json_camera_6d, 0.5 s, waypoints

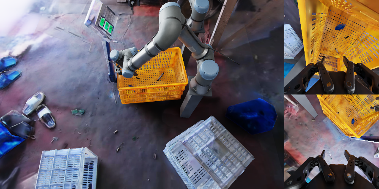R -57 -732 1530, 1 50 87, -66 65 -37, 72. L -57 -189 1536, 44 29 85, -44 -75 49, 66. Camera 1749, 0 -45 -89
{"right": {"position": [-0.057, -0.732, 1.530], "rotation": [0.752, 0.568, -0.334, -0.659, 0.652, -0.374], "gripper": 0.072}, "left": {"position": [-0.057, -0.189, 1.536], "rotation": [-0.783, 0.587, 0.206, -0.438, -0.755, 0.489], "gripper": 0.066}}

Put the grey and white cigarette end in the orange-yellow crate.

{"right": {"position": [-0.057, -0.732, 1.530], "rotation": [0.751, 0.569, -0.334, -0.660, 0.652, -0.374], "gripper": 0.071}, "left": {"position": [-0.069, -0.122, 1.408], "rotation": [-0.762, 0.361, 0.538, -0.095, -0.884, 0.457], "gripper": 0.065}}
